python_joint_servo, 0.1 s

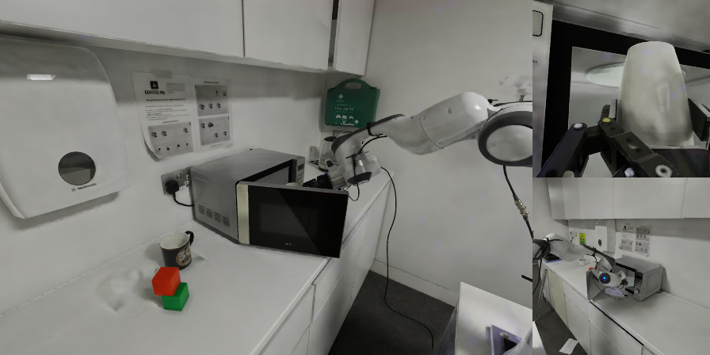R joints 3 24 -14 -106 102 145 -118, 771 -60 130, 79 39 -47, -45 89 0, 67. Camera 301 697 549, 60 -72 -36, -77 -64 0
arm.servo_j([0.051, 0.414, -0.242, -1.843, 1.784, 2.525, -2.053])
arm.gripper.move(0.067)

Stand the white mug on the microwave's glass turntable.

arm.servo_j([0.070, 0.411, -0.236, -1.827, 1.788, 2.567, -2.025])
arm.gripper.move(0.027)
